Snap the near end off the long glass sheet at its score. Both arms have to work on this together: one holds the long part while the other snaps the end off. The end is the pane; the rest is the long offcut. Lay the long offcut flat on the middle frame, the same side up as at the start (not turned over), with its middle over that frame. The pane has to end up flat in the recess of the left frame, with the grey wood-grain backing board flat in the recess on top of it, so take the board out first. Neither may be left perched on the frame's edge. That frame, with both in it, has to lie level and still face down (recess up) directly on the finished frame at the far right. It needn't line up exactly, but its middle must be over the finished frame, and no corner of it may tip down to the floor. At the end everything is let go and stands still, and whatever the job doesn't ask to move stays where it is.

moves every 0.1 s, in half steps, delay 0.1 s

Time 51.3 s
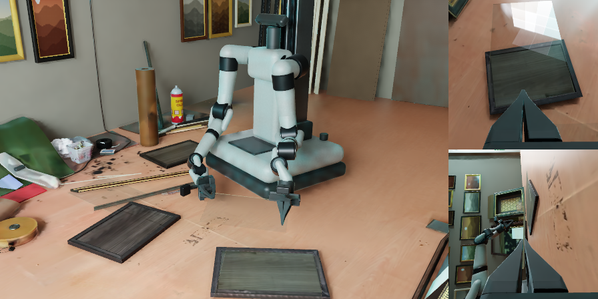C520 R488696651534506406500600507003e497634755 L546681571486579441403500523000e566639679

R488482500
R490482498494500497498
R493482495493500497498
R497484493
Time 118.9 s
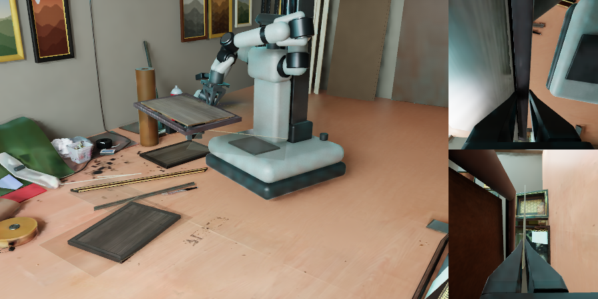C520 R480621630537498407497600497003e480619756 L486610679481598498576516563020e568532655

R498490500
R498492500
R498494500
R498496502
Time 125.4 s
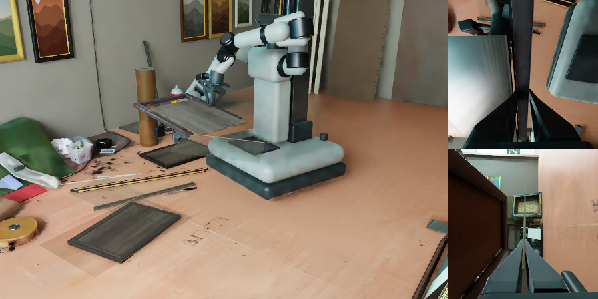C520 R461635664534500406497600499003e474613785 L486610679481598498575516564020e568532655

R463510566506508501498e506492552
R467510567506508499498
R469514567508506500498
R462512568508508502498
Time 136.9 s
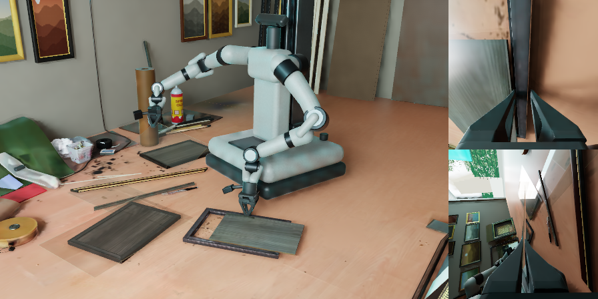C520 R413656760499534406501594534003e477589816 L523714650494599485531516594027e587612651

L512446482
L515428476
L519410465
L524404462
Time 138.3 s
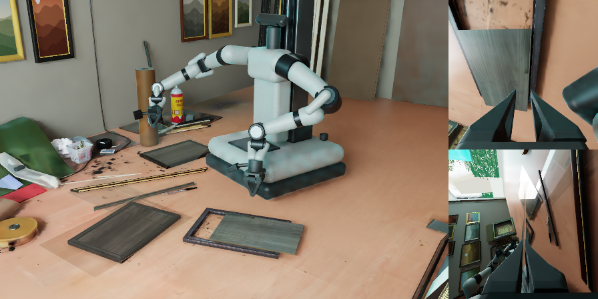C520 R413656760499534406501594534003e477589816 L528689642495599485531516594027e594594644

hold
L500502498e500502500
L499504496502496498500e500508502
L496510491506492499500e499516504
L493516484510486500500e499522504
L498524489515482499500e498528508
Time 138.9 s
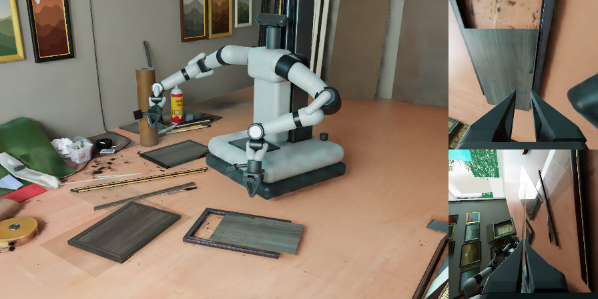C520 R413656760499534406501594534003e477589816 L526690638495599485526516595027e594596644

L498526489519478497500e500536510
L498526487522474500500e502540513
L501528484526470501500e503542515
L507530487530466502500e506546520
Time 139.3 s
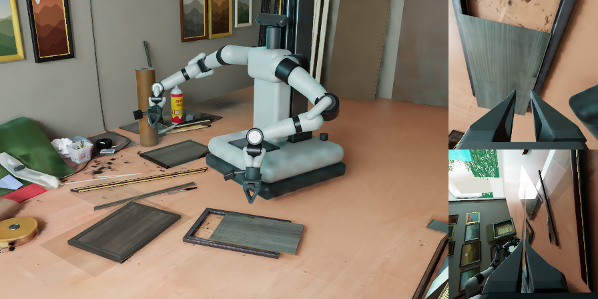C520 R413656760499534406501594534003e477589816 L525693633496600497508504600027e594603647

L510528488534460504500e508550524
L514526490537456507500e511550529
L522526492539454509500e514550533
L528524493542452512500e517550538
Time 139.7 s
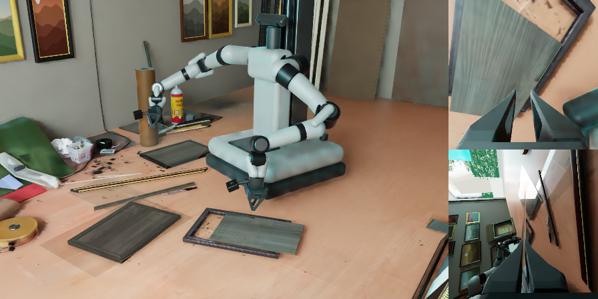C520 R413656760499534406501594534003e477589816 L528697626486597519475478594027e596613652

L536520495544448517500e519548540
L542514494541446518500e524546545
L550510495541446522500e525542548
L556506496540444526500e527540552
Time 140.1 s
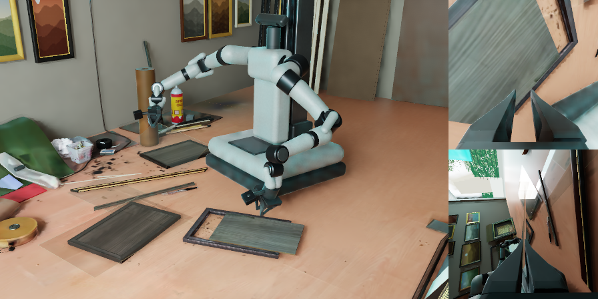C520 R413656760499534406501594534003e477589816 L534697622465588533451453573027e600621659

L564500494537444528500e528536554
L571496493535446529500e526532554
L575490492529446530500e526526554
L579488491523448529500e526522554
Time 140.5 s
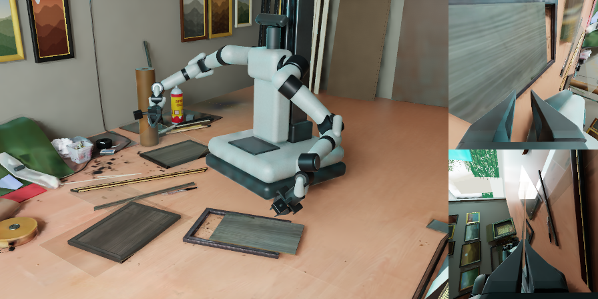C520 R413656760499534406501594534003e477589816 L551694617433568528441427535027e606627670

L582484495521452528500e525518552
L580482497517456526500e522514547
L576480496512460523500e520510543
L567480499508466522500e517508538
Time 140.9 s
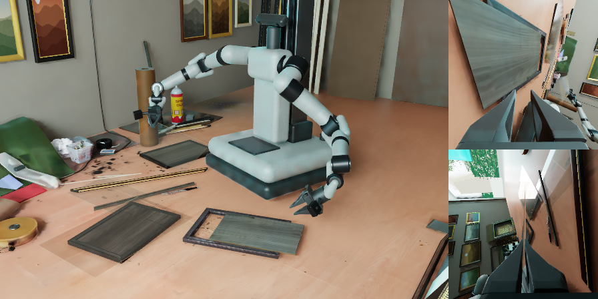C520 R413656760499534406501594534003e477589816 L565690614418555513446417512027e610630678

L559484501507472518500e514506531
L544490502506480513500e510504522
L524492503502488509500e506502513
L508496502501496504500e503500507
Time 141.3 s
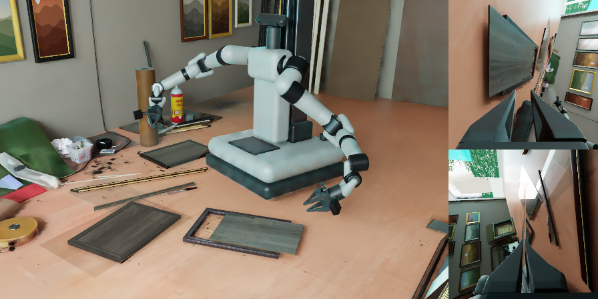C520 R413656760499534406501594534003e477589816 L574688614412547502453412502027e612630683

hold
hold
hold
hold
L502514502499498504534
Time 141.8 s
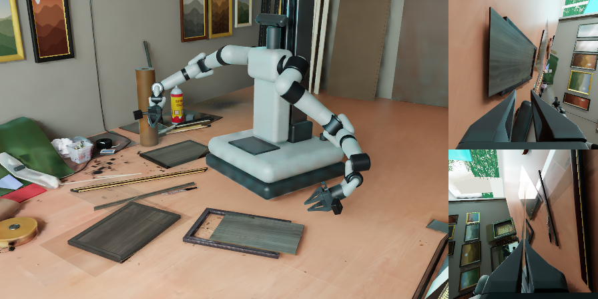C520 R413656760499534406501594534003e477589816 L574688614411546502454411501033e612631683

L504532503499500506534
L504556503501500506521
L506568501500500508500
L501540494497500506500
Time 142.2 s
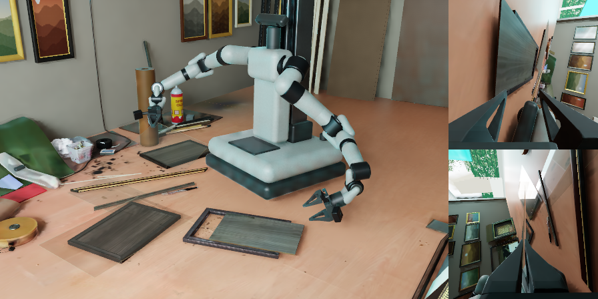C520 R413656760499534406501594534003e477589816 L575699617409542502458409498059e610631681

L500536492495500505500
L500548492495500507500
L494546499499500506500
L489522496
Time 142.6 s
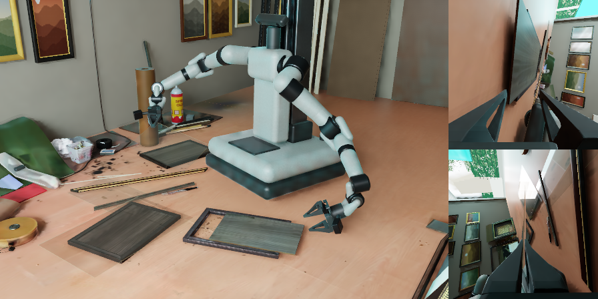C520 R413656760499534406501594534003e477589816 L576708617408539501461408498059e606630675

L485510491
L481508490495502505500
L477506494e493494484
L476506497e499498496
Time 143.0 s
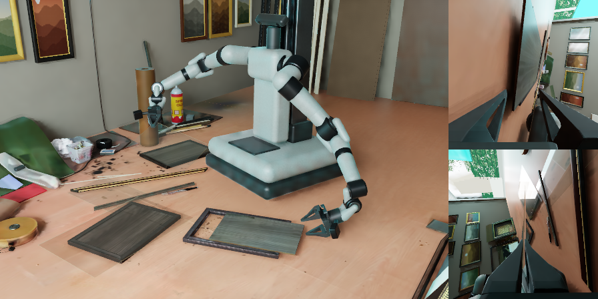C520 R413656760499534406501594534003e477589816 L572710617406535501465406499059e603630672

L475502493
L473502495
L478500498
L483504503
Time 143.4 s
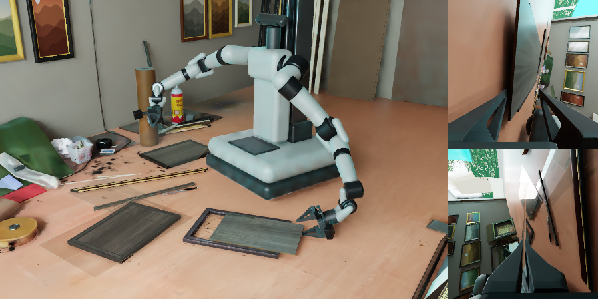C520 R413656760499534406501594534003e477589816 L567710616407536501464407501059e603631673

L484502499
L484500499
L484500499
L488502498
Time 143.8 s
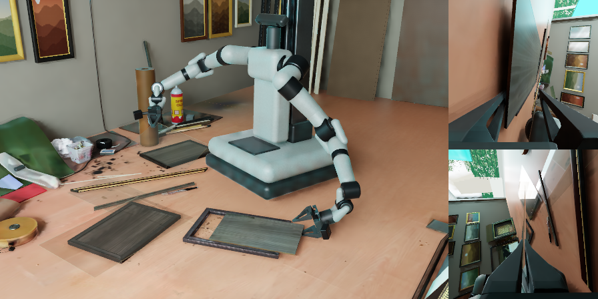C520 R413656760499534406501594534003e477589816 L565710616407536501464407501059e602632674

L490502498
L488500498
L486500497
L488500498
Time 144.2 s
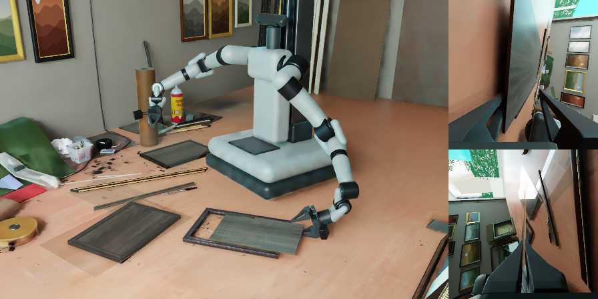C520 R413656760499534406501594534003e477589816 L563711616407536501464407500060e602632674

L493498497
L494498497
L497498495
L497498495
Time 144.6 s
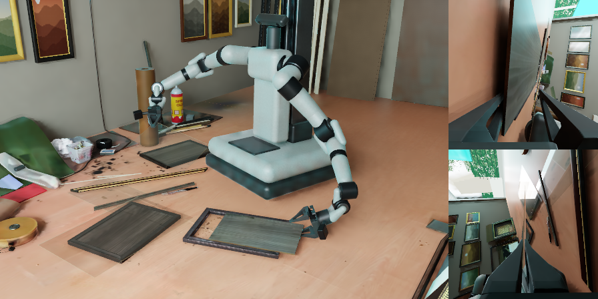C520 R413656760499534406501594534003e477589816 L563711616407536501464407500060e601632674

L497498495
L497498495
hold
hold
hold
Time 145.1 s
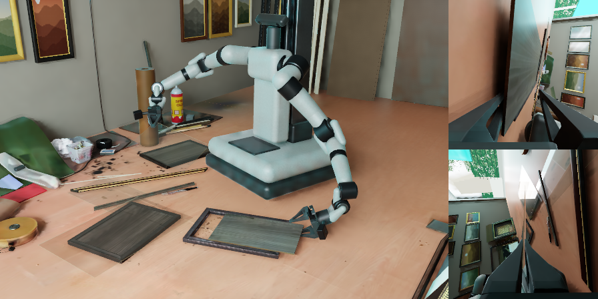C520 R413656760499534406501594534003e477589816 L562711616407536501464407501060e601632674

hold
L500498500500500502460
L500496500499500504460
L500492500498500508460
L500486500498502512475
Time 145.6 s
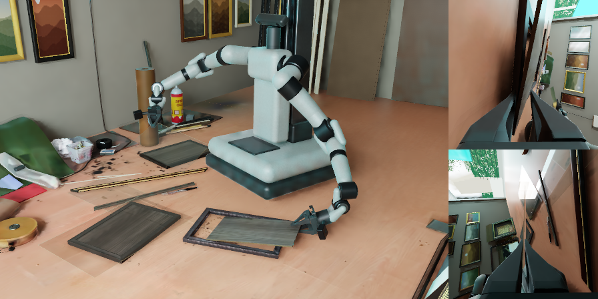C520 R413656760499534406501594534003e477589816 L561708615405531500469405501011e601632674

L503490505498502512489
L511496506498502508491
L513496507498502508492
L513496507498502508493
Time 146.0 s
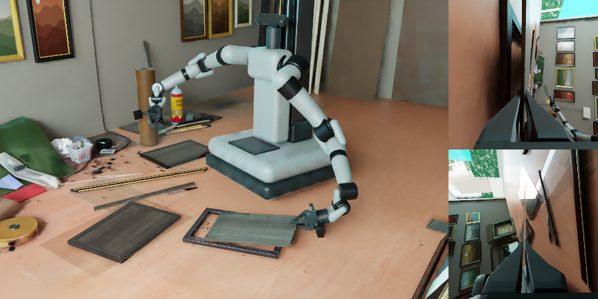C520 R413656760499534406501594534003e477589816 L560705615403522500478403503007e601631672

L513496507498504508494
L511496506498504510495
L509492506499502506496
L506486503499502506496e520492500
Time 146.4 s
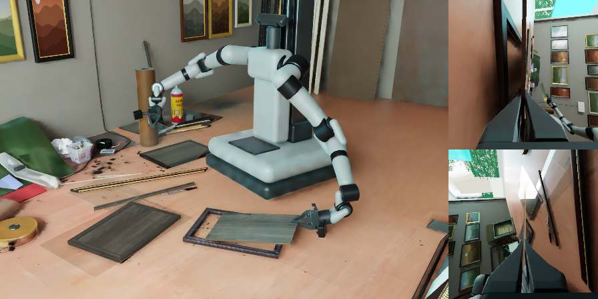C520 R413656760499534406501594534003e477589816 L561703616401516502484401504005e602630671

L506474503e536492513
L510464502
L510452502
L503452507
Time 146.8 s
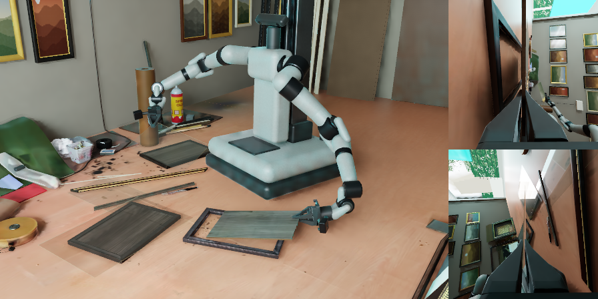C520 R413656760499534406501594534003e477589816 L562697616401517502484402505005e607630674

L501464506
L503478507
L503492507
L502494502
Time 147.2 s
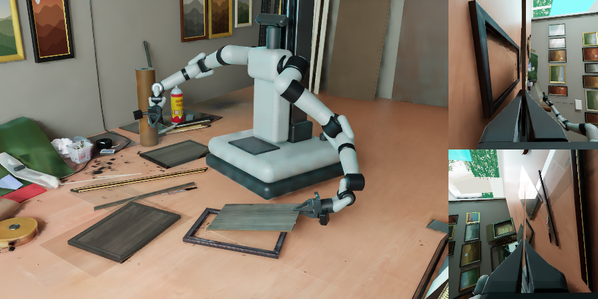C520 R413656760499534406501594534003e477589816 L563692616402517503483402506005e611629678

L502498502
hold
hold
hold
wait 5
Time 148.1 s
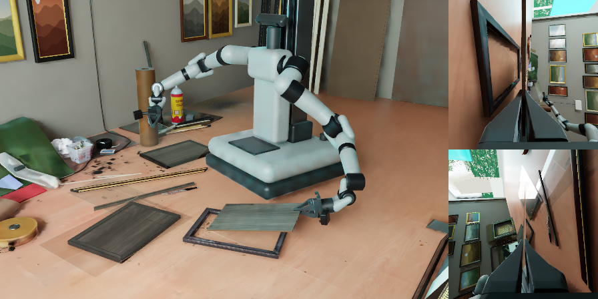C520 R413656760499534406501594534003e477589816 L563692616401517503483402505005e611629678

hold
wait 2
L502492498498498502496e503502507
L510468492495494505496e511502518
L517438485491492506496e518502532
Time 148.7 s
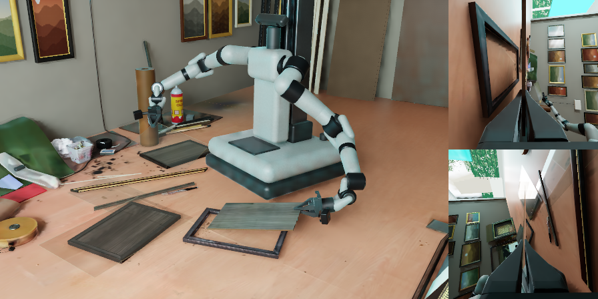C520 R413656760499534406501594534003e477589816 L563688615401514500486401506005e612629680

L529420487489490506496e525502541
L540408495487490504496e527500550
L546408507487492502496e528498554
L544420517488494498496e525494552
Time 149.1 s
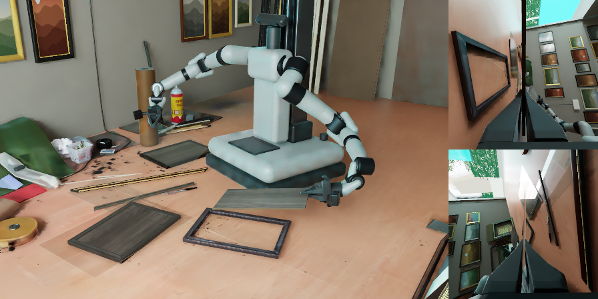C520 R413656760499534406501594534003e477589816 L570667612401508493491402516005e617629688

L535440521491496494496e520494543
L521466516495498495496e513496529
L509492508e504498511
L500504502
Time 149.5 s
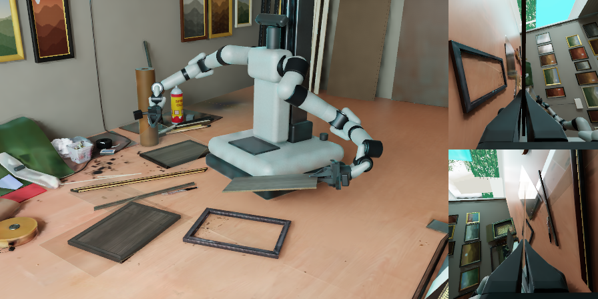C520 R413656760499534406501594534003e477589816 L576658615401509490490403520005e620628694

L500506500
L500506500
L500506500
L500506500
L498504500
hold
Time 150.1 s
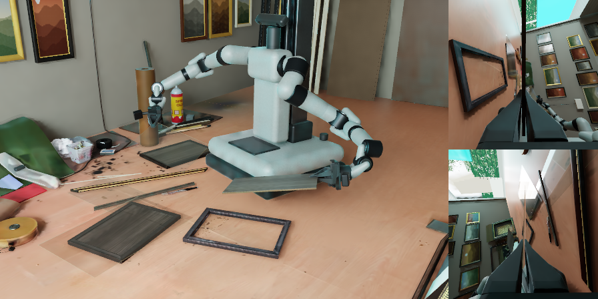C520 R413656760499534406501594534003e477589816 L576659615401510490489403520005e620628694

hold
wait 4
R504504489
R508508479498502500498
R518516457496500501498
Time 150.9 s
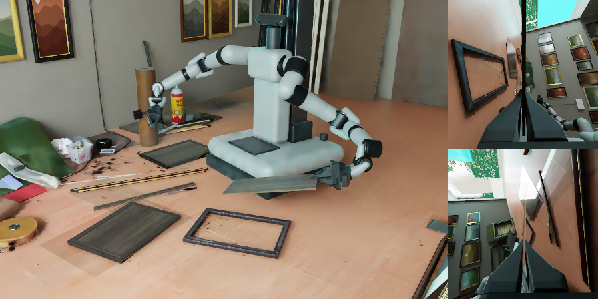C520 R413655756498532405499595532003e477590816 L575659615401510490488403520005e620628694

R527524444494498501498
R526526458
R527528456496498497498
R527528446494498499498
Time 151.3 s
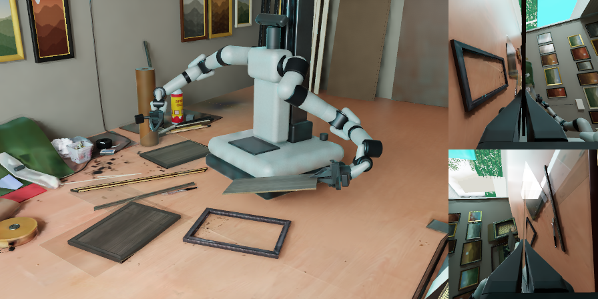C520 R418659749499531405499595531003e478592816 L575659615401510490488403520005e620628694

R532526431492498500498
R524518452494498499498
R524522458496498497498
R524528450496498499498
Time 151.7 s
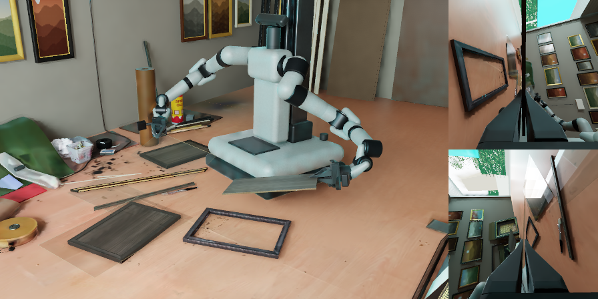C520 R422663738500526404498596526003e479597814 L575659615401510490488403520005e620628694

R531528433492496500498
R530520451494496499498
R527522454496498499498
R524526448496498501498
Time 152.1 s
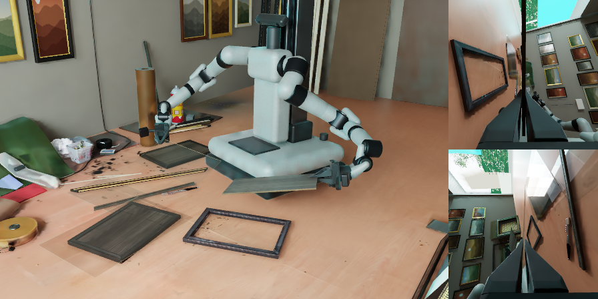C520 R427668727502523403497597523003e480604811 L575659615401510490488403520005e620628694

R529528432492498500498
R524518452494498499498
R522522457496498499498
R522526449496498501498
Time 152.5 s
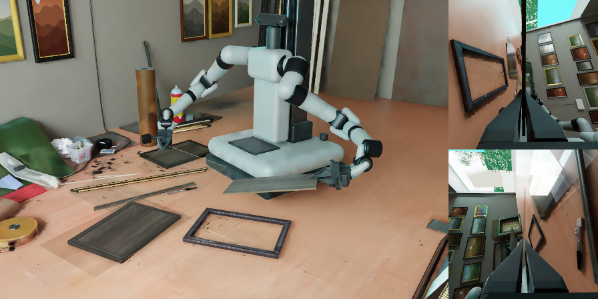C520 R431672718503519402497598518003e481610807 L575659615401510490488403520005e620628694

R527530434494498501498
R524516452494498499498
R523520455496498499498
R520522447494500501498
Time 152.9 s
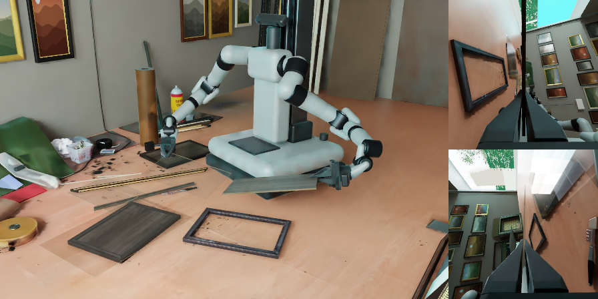C520 R436676709505515401498599515003e482616802 L575659615401510490488403520005e620628694

R525526432492498500498
R520510447492498500498
R520506447492498500498
R516508440491498502498
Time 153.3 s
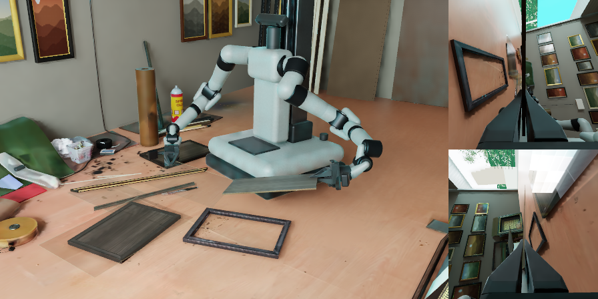C520 R441682699506512401498599512003e484622795 L575659615401510490488403520005e620628694

R522512427489498502498
R514500446491498502498
R520496447491496502498
R525502444493496505498
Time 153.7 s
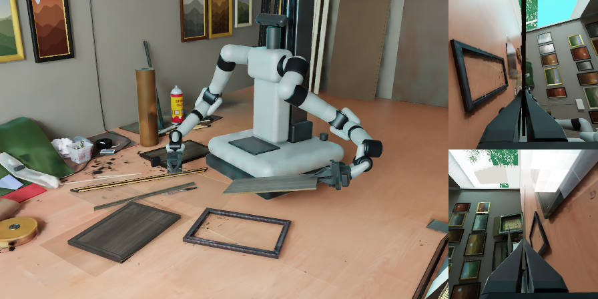C520 R446685690507509401498600509003e485625789 L575659615401510490488403520005e620628694

R529504436493498505498
R549498438495494503498
R557496446499494504498
R551500459502494502498
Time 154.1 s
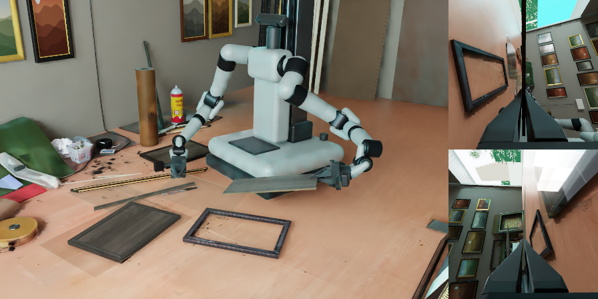C520 R453686679510508401493600507003e487628784 L575659615401510490488403520005e620628694

R558504464502494500498
R572508467506494503498
R567502468504494503498
R565502470504494501498
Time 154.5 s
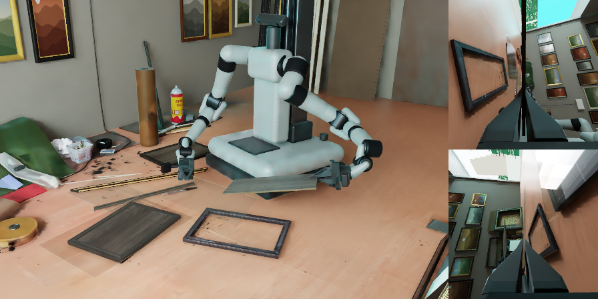C520 R465687673513510401492599509003e489630784 L575659615401510490488403520005e620628694

R557506468506496503498
R553500465
R539498475500496500498
R532502480
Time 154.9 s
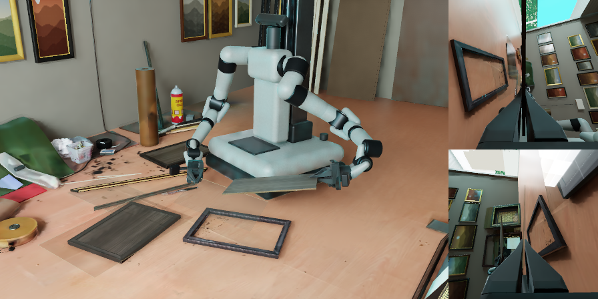C520 R474688668515513402490599512003e492632783 L575659615401510490488403520005e620628694

R526506481502498502498
R527506477
R528508481
R525508484502498500498
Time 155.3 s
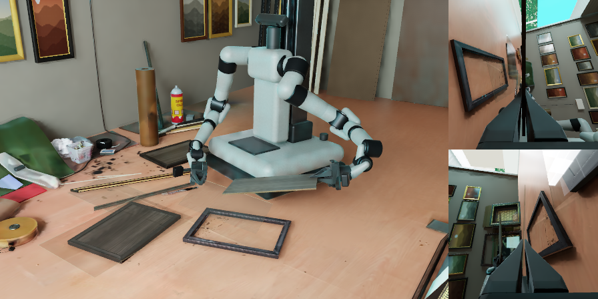C520 R476688665516514402489599512003e493633781 L575659615401510490488403520005e620628694

R518508489
R514506489
R512506488
R514506489
